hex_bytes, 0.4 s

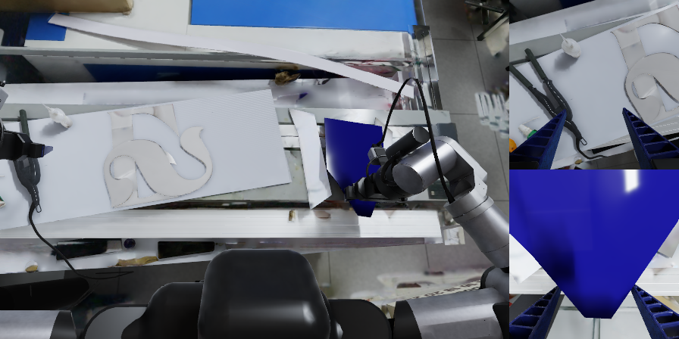R 343 821 137, -8 100 -2, 100 8 -2, 91. L -469 684 235, 6 93 37, 99 0 -17, 79. Camera 860, 5 96 26, 100 -5 0

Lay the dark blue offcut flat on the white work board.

81059181C7FC7CE7846548008008008008008003BD
